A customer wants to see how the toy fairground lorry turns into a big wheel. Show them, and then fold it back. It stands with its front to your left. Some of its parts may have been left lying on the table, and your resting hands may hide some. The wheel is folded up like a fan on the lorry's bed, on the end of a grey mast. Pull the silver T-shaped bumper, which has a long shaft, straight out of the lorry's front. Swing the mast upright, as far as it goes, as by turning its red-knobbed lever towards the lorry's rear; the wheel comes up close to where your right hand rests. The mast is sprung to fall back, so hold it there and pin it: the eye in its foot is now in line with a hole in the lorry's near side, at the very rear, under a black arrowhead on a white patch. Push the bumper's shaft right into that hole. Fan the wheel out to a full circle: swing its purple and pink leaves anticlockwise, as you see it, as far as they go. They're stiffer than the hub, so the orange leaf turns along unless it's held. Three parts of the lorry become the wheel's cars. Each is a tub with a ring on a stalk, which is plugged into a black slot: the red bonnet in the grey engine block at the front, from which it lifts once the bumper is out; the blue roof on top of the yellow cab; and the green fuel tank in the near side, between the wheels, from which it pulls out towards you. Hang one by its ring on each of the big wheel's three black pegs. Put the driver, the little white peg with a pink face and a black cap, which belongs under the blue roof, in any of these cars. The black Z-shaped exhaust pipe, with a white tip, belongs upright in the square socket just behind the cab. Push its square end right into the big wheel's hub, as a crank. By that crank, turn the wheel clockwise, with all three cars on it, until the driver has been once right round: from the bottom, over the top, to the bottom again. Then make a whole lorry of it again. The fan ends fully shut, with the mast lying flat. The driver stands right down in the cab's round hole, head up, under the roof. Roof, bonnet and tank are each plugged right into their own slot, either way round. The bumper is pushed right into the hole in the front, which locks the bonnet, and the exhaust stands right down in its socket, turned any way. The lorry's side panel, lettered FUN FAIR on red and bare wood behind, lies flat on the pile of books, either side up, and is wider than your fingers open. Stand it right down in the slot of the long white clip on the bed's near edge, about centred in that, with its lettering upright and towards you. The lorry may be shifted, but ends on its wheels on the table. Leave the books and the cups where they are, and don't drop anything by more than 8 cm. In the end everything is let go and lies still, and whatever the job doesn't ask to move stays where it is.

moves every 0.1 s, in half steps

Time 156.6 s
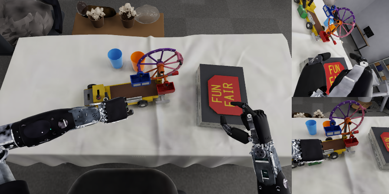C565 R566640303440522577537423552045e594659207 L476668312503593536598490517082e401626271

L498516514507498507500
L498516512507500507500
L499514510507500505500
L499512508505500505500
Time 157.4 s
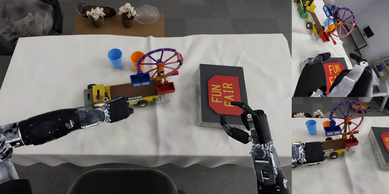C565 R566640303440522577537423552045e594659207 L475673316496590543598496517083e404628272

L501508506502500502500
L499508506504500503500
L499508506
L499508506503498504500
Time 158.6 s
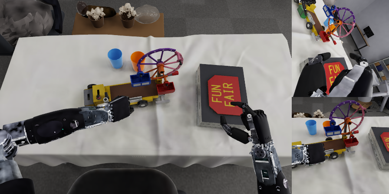C565 R566640303440522577537423552046e594659207 L475677319491587548598500519083e406629274

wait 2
L499512506500500502500
L498522512
L499520510500500502500
L499518510
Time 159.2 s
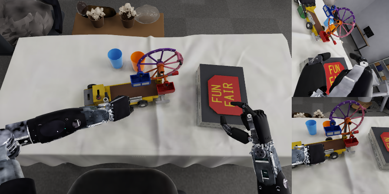C565 R566640303440522577537423552046e594659207 L475680321490587548598500519083e407630274

L499520510
L497520508
L499510504500500502460
L500504502500500502460
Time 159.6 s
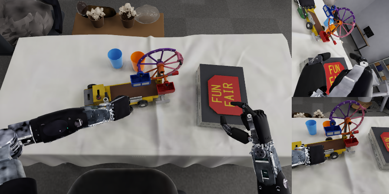C565 R566640303440522577537423552046e594659207 L474683323490587548598501519069e408631275

L502500500500500500460
L500500500500500500460
L500500500500500500460
L503500492
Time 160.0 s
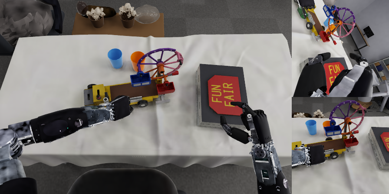C565 R566640303440522577537423552046e594659207 L474683322490587548598501519069e408631275

L504500485
L504500481
L504500483
L504500483
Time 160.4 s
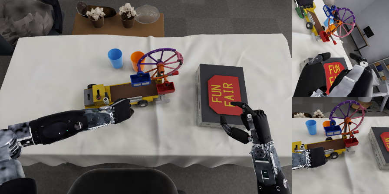C565 R566640303440522577537423552046e594659207 L475683319489587548598501519069e407631274

L504500485
L502502488
L502500488
L502500488
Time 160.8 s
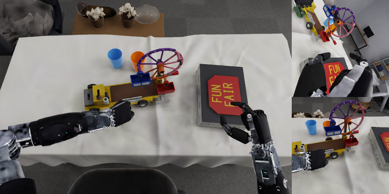C565 R566640303440522577537423552046e594659207 L475683317489587548598501519069e407632274

L502500488
L503500492
L501502492
L503502490
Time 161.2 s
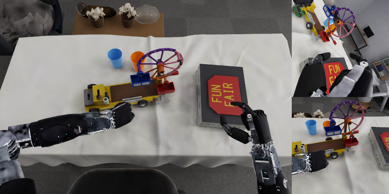C565 R566640303440522577537423552046e594659207 L476683316490587549598501519069e406632274

L502500488
L503500490
L501502490
L499502490
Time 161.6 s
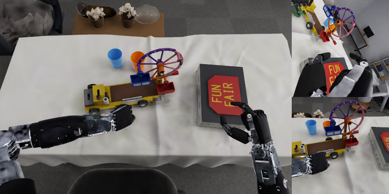C565 R566640303440522577537423552046e594659207 L476683313490587548598501518069e406632273

L499500490
L499500492
L499500496
hold
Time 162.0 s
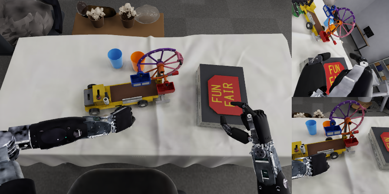C565 R566640303440522577537423552046e594659207 L476683312490587548598501518069e406632273

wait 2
L510494501506504499490
L520488501512506496490
L526484500513508494490
L526484500514508496490
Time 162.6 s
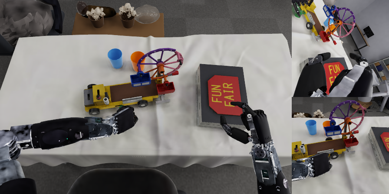C565 R566640303440522577537423552046e594659207 L480681313494583555599498515069e407632274

L520488501510506497490
L520486501510504499490
L523484503514504498490
L526482500516506498490
